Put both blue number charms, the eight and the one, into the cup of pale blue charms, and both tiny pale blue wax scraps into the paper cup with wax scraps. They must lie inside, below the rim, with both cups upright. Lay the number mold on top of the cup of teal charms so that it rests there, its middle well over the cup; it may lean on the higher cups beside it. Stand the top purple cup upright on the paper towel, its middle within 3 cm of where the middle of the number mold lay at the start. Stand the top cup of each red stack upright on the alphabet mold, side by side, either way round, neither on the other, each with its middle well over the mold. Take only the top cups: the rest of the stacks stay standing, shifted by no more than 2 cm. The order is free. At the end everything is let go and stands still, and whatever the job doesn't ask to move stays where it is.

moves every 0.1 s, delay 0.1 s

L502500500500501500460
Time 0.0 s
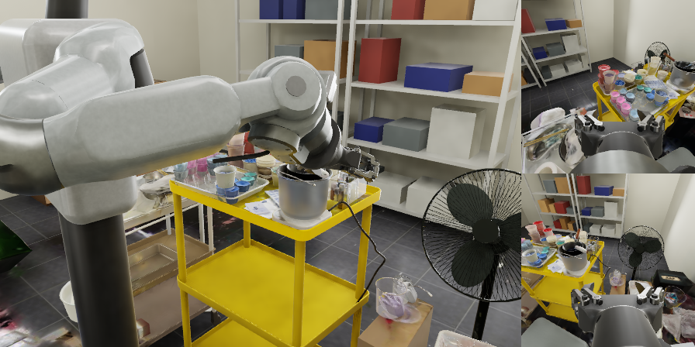C519 R536562431539558571588498453090e421531344 L399564602580557520526498403089e290532516

L503500500500501500460
L502500500500501500460e497486503
L501501501500500500461e497486501
L499502501500500501473
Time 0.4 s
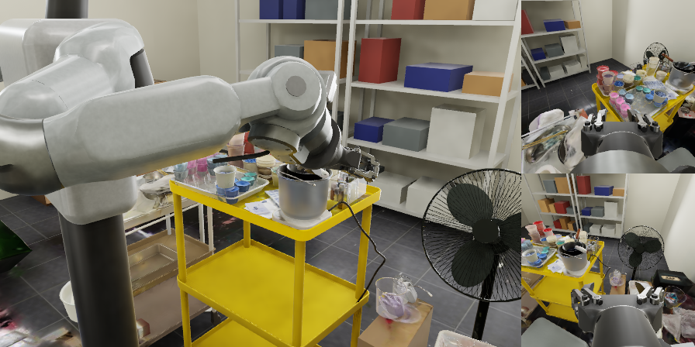C519 R536562431539558571588498453090e421531344 L400564602580557519525498403034e289530517

L500500500500500500487
hold
hold
hold
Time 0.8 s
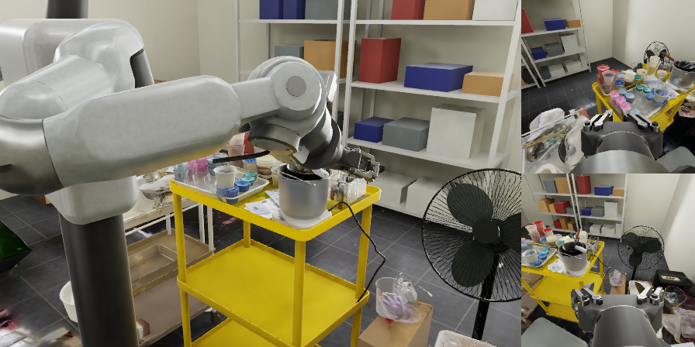C519 R536562431539558571588498453090e421531344 L400564602580557519525498403021e289529518

L502500500e500500502
L507501500500502500500e501499509
L515503500501505501500e502499519
L521504501501508502500e503498528
L527505501502510502500e505498536
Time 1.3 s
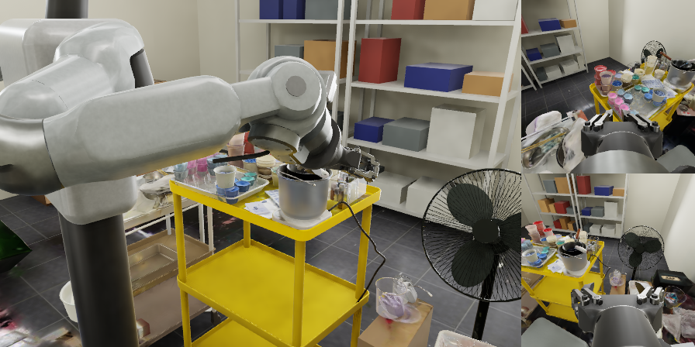C519 R536562431539558571588498453090e421531344 L405565602580558514518499402021e290528525

L533506500502511502500e508497541
L538508497502513503500e512495547
L543508496503515504500e517493553
L546509494504516505500e522491557
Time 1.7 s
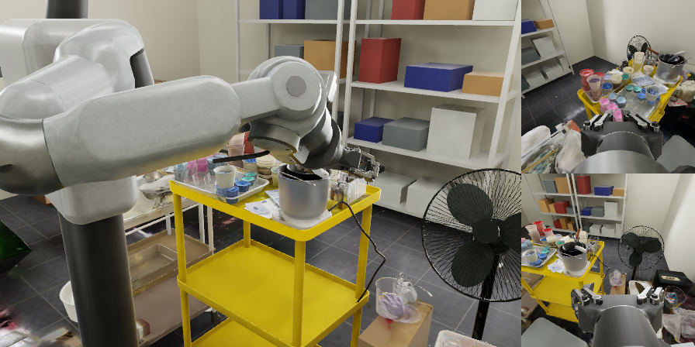C519 R536562431539558571588498453090e421531344 L421568601579561501499503400021e296526543

L549511490505517506500e528488558
L551512487506518506500e534485559
L551513485507519507500e541482558
L550514483508519508500e547479556
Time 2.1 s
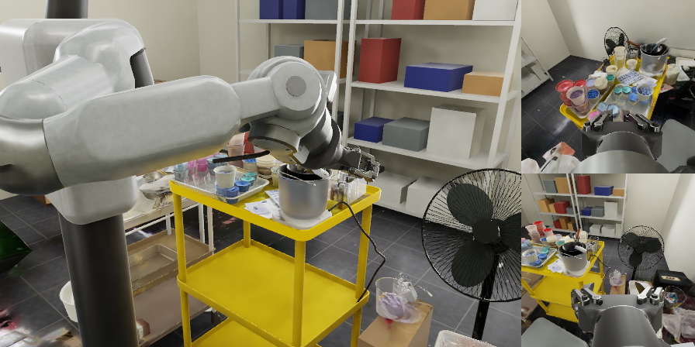C519 R536562431539558571588498453090e421531344 L445573594570570485469511406021e313519570

L549515481509520508500e553477552
L547517478509520508500e558475546
L545517477510520509500e563472540
L541517479512520509500e565469533
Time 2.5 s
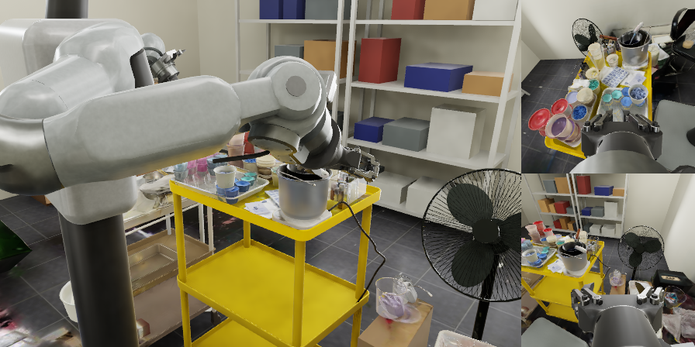C519 R536562431539558571588498453090e421531344 L462579585557579478444518419021e334510586

L538516478512519509500e567469526
L534517480513518509500e567469518
L532516481514518508500e567469511
L529515483514518507500e565470504
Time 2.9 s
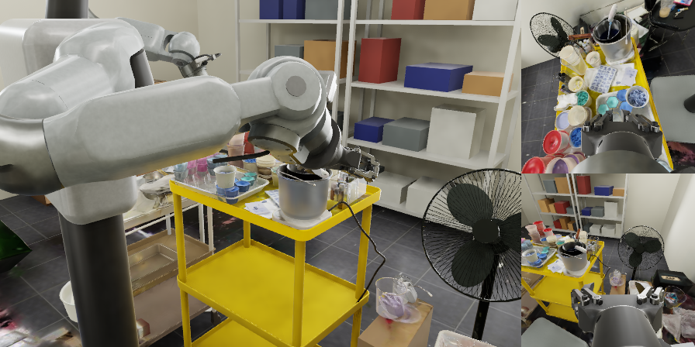C519 R536562431539558571588498453090e421531344 L477586575541589480422522442021e361497594

L526514485514517507500e562472498
L523512488513515506500e557474493
L521511489513514506500e553476489
L518509492512512505500e547479487
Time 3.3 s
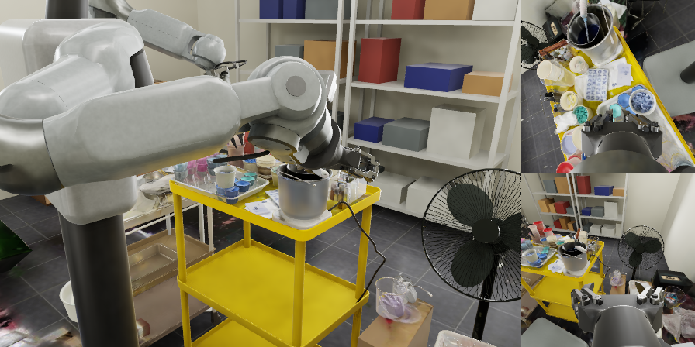C519 R536562431539558571588498453090e421531344 L487591569529595489409524466021e385486592

L515507493511511504500e540482486
L513506496510509503500e533486486
L511504496507507503500e526489488
L508502498505505502500e519492491
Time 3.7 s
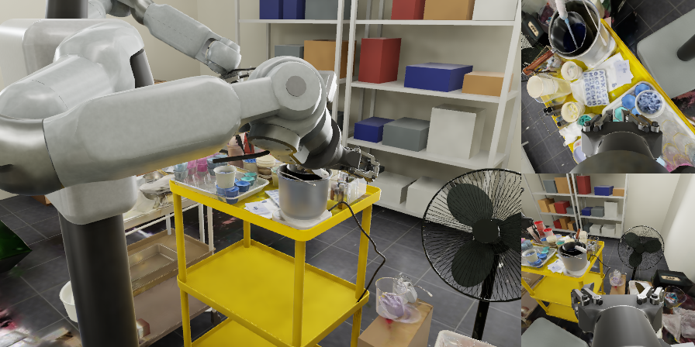C519 R536562431539558571588498453090e421531344 L493594565523597498404522482021e399480588

L505501501504503501500e510495494
L502500502e504498498
L501499502
hold
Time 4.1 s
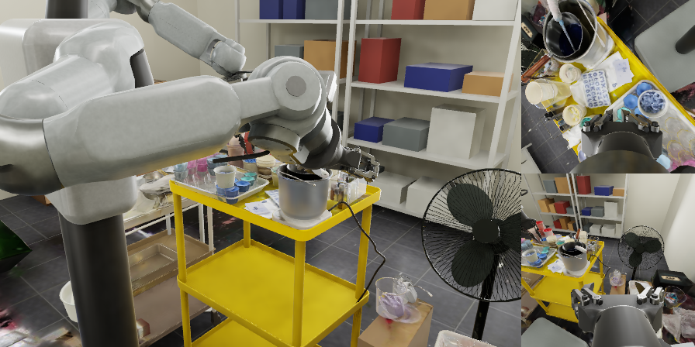C519 R536562431539558571588498453090e421531344 L494595565522598500403522485021e405479585

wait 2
L502509497500499502500e510504498
L507531483499496507500e535515492
L509557461498493512500e561532482
L509570445498493514500e571544474
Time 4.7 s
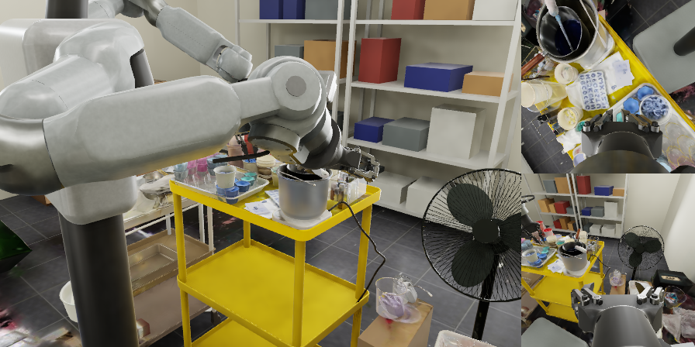C519 R536562431539558571588498453090e421531344 L496606558513599501403513480021e415485581

L506564441498494513500e563546470
L502543456498495509500e540533477
L501518481499498503500e515515490
L501504498
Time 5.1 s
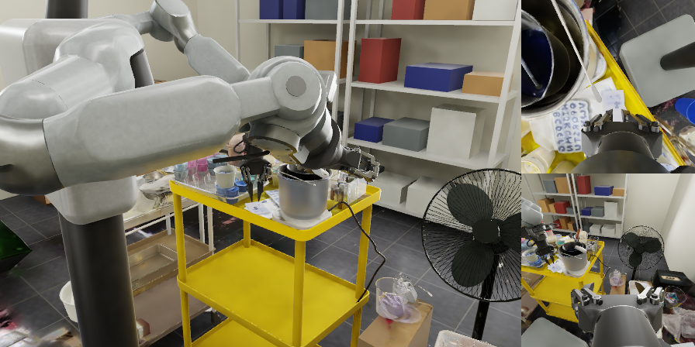C519 R536562431539558571588498453090e421531344 L497624540500600499404500474021e434497573

hold
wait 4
L500502500
L500503499
L499504499
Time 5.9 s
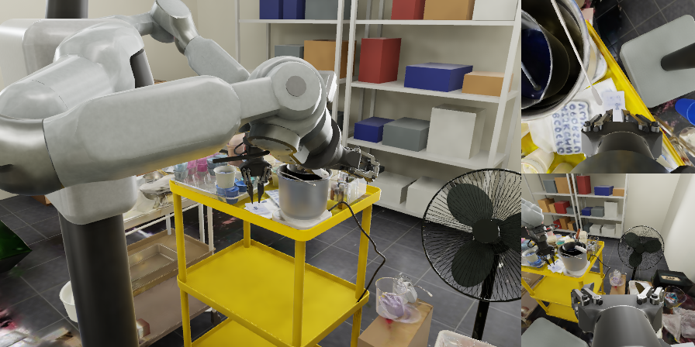C519 R536562431539558571588498453090e421531344 L497625540500600499404500474021e434498573

L499505500
L499505500
L500504500
L500503500
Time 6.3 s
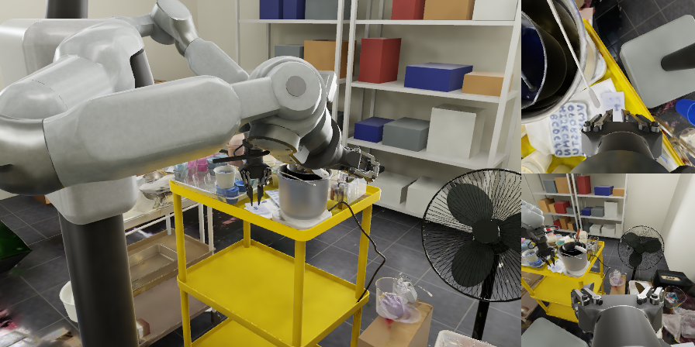C519 R536562431539558571588498453090e421531344 L497627540500600499404500473021e434500573

L500504500
L500504500
L500504500
L500504500
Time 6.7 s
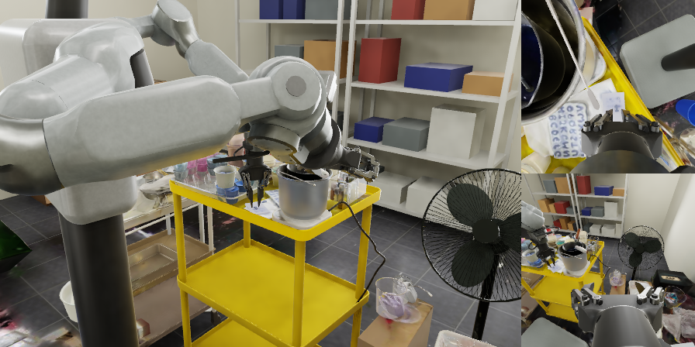C519 R536562431539558571588498453090e421531344 L497628540500600499404500473021e435500573

L500504500
L500504500
L500500500
hold
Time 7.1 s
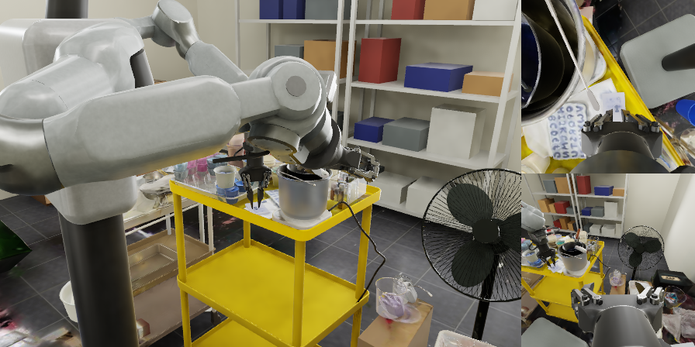C519 R536562431539558571588498453090e421531344 L497628540500600499404500473020e435501573

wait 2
L500501500500500500487
L500501500500500500487
L499501500500500500492
hold
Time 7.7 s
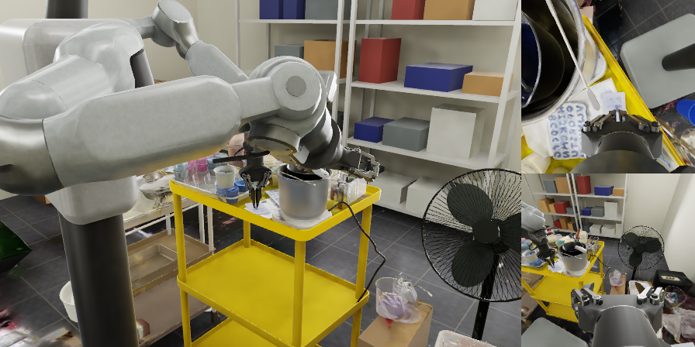C519 R536562431539558571588498453090e421531344 L497629540500600500404500473008e434499573

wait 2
L497492506500501500500e495493503
L491471521502503498500e479474512
L484444538504506495500e459453520
L476429539504508493500e442442522
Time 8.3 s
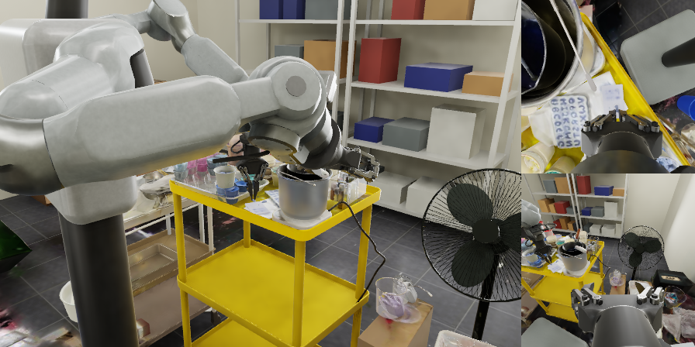C519 R536562431539558571588498453090e421531344 L493617549504600502403504478008e425492577

L471428531503508492500e435445517
L470440517502508494500e441457511
L479462507502506496500e460474505
L491485500501503498500e484489501
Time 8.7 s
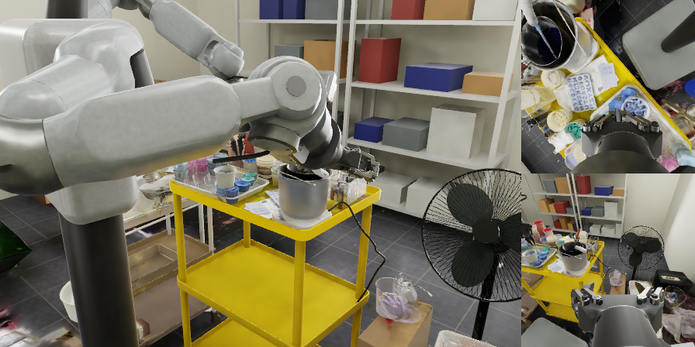C519 R536562431539558571588498453090e421531344 L484593558513599505402514488008e406475583

L497497499
hold
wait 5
L492515500499500499500e496508506
L476543498497501497500e489524516
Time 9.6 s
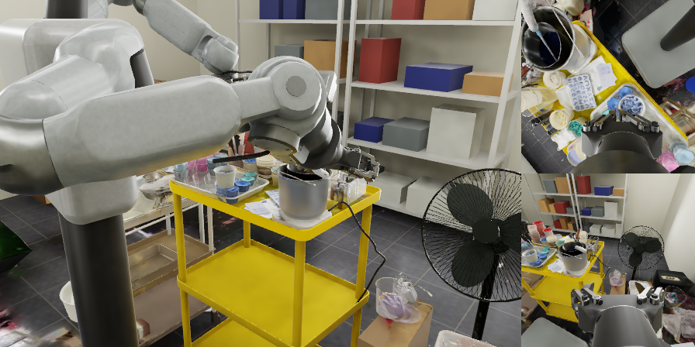C519 R536562431539558571588498453090e421531344 L482597559517598504402517489009e402476585

L467552494497501499500e488529518
L476530493e495517509
L494507496
hold
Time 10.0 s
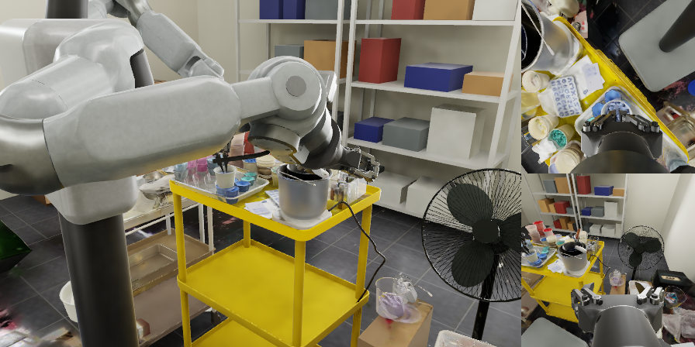C519 R536562431539558571588498453090e421531344 L475607557517599502402517489009e399481588

hold
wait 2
L500500500500500500512
L500500500500500500512
L513483503498507502509
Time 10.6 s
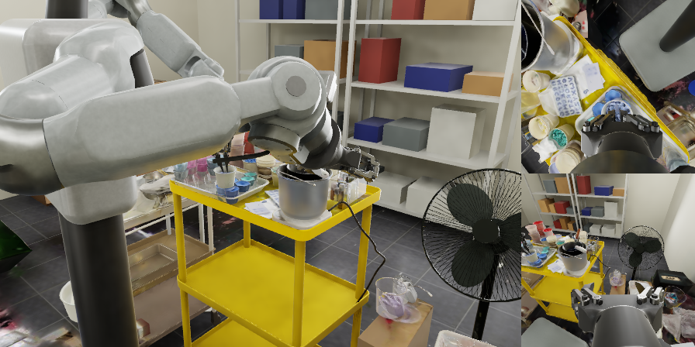C519 R536562431539558571588498453090e421531344 L475607557517599502402517489018e400480587

L525467506496514505500
L537456514497516504500e516476483
L536457515497516505500e519481484
L523474511499508502500
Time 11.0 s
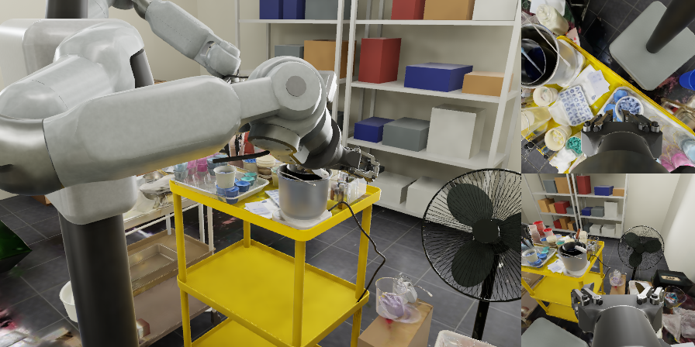C519 R536562431539558571588498453090e421531344 L484593558506600492401507513020e403475584

L512490507
hold
hold
L507510502501504501500e511505498
L523536504504514501500e536520493
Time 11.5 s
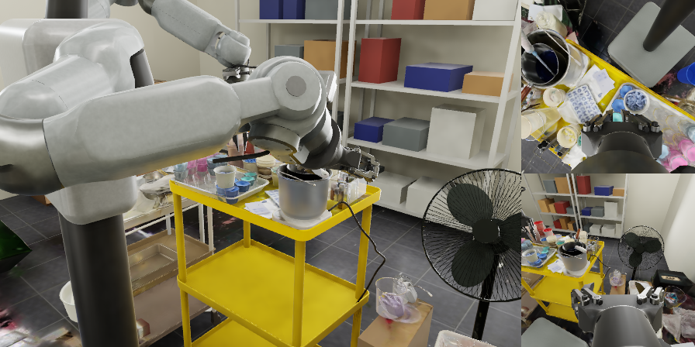C519 R536562431539558571588498453090e421531344 L488592560507600493402508516020e411477581

L537568500506525502500e560540486
L538585489505531505500e569556479
L530581479504529505500e560558475
L519555482502519503500e538541480
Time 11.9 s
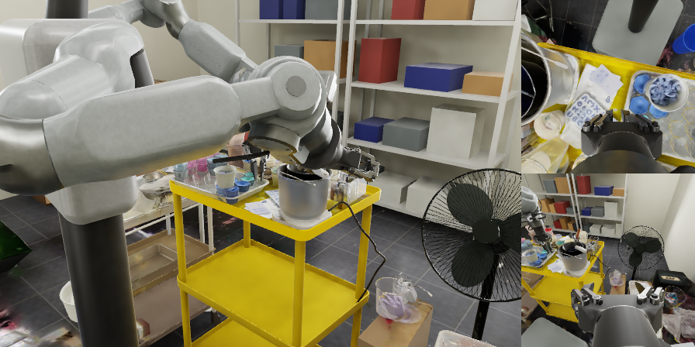C519 R536562431539558571588498453090e421531344 L503622555501600499417501555020e429490575

L507523492500508502500e515518491
L504503502
L502499502
hold
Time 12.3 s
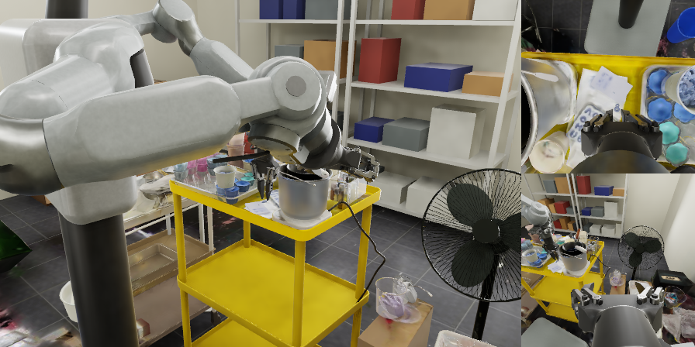C519 R536562431539558571588498453090e421531344 L505628553499600499421500561020e435498572

hold
L500501500
L499503500
L499504499e494513508
L499505499e493517510
L500505498
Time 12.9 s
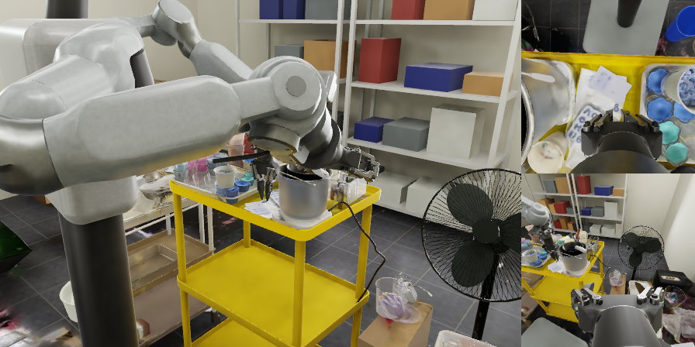C519 R536562431539558571588498453090e421531344 L504629553499600500421499561020e435501573

L501503499
L501503501
L500503500e494515507
L500504500e493517509
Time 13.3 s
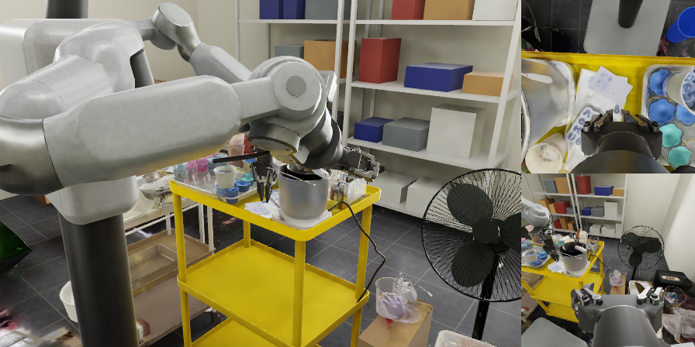C519 R536562431539558571588498453090e421531344 L504630553499600500421499562020e434504574

L500505499
L500500500
L500500500
hold
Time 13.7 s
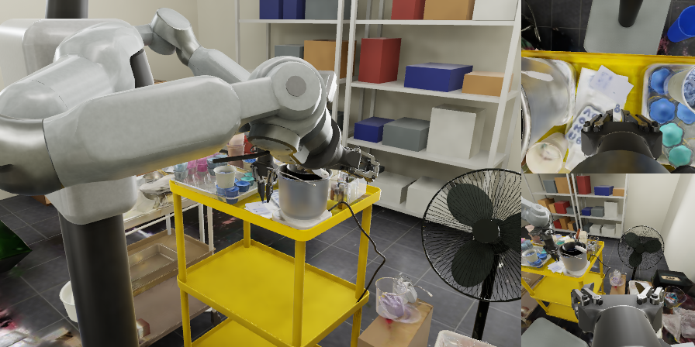C519 R536562431539558571588498453090e421531344 L505630553500600500421500561020e432507576

hold
L500501500500500500488
L500501500500500500488
L499501500500500500493
Le497505503
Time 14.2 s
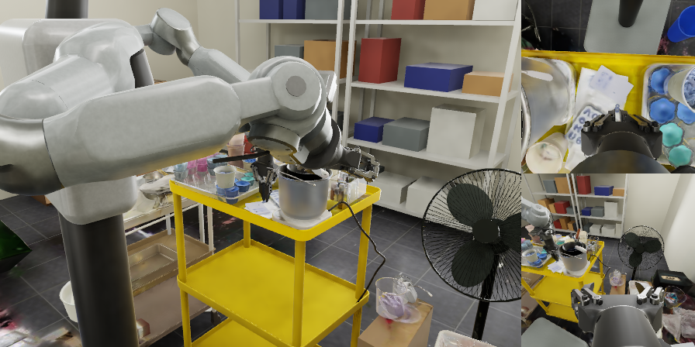C519 R536562431539558571588498453090e421531344 L505630554500600500421500561011e432507576

Le498505502
hold
hold
hold
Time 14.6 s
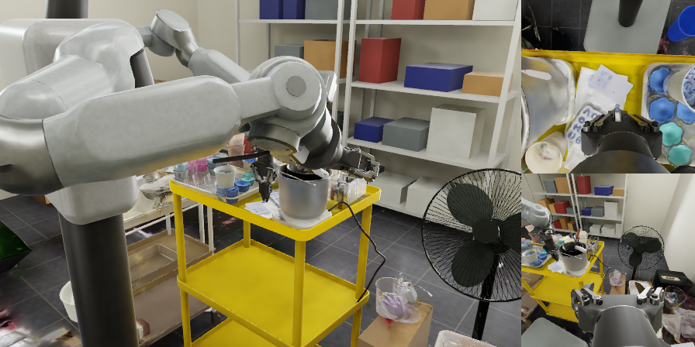C519 R536562431539558571588498453090e421531344 L505630554500600500421500561011e430505577

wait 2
L498495501e497495502
L492479506500497499500e489479507
L484459513500493497500e476459512
L476444516500491495500e464446514
L467439512499490496500e455442513
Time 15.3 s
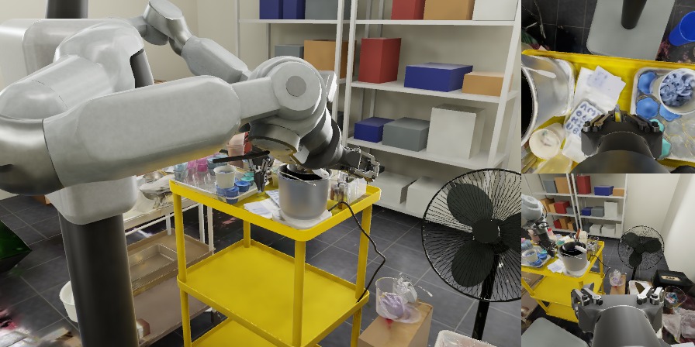C519 R536562431539558571588498453090e421531344 L499616558503600499415503553011e422495580

L461441504499490496500e451444508
L461448499499490496500e451451504
L465461494498493497500e459464501
L478477495499496498500e473479500
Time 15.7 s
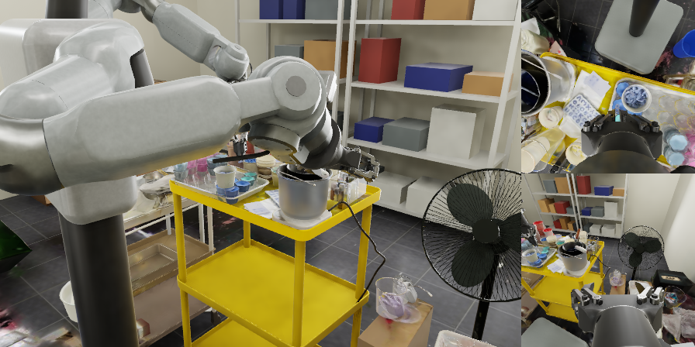C519 R536562431539558571588498453090e421531344 L484595558509600497409509540011e406477583

L490491498e490491499
L498497499
L500498501
hold
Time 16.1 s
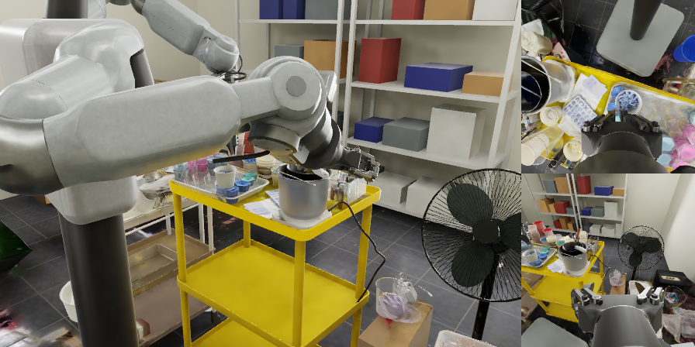C519 R536562431539558571588498453090e421531344 L482594558511599498408511538011e400474584

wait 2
L494515505502499498500e498504503
L482542511504497494500e494514509
L474549508504498495500e493518511
L480528500e497511506
L495507497
